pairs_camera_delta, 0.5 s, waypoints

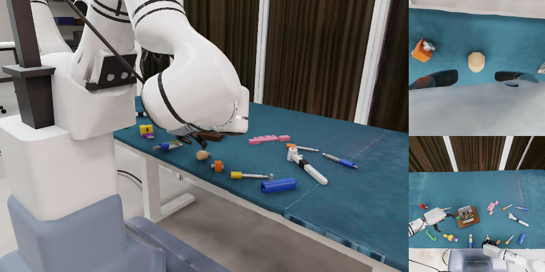R -21 23 864, 31 69 65, -77 -22 60, 46, tips -11 93 127, -26 128 150, -24 69 86, -40 74 73, -55 78 62. L -149 -212 1040, 7 100 -5, 99 -6 10, 99, tips -10 69 142, 0 157 149, 10 72 83, 28 75 80, 45 79 71. Camera 377, 0 -94 -35

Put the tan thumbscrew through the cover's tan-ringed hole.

R: position x=+2 y=+5 z=+5 rotation rx=+0.1 ry=+0.0 rz=+0.0 grip=-2 | L: position x=-84 y=+52 z=+29 rotation rx=-6.8 ry=-18.1 rz=-7.5 grip=+7 thumb thumb_x=+0 thumb_y=+0 thumb_z=+0 index index_x=+0 index_y=+0 index_z=+0
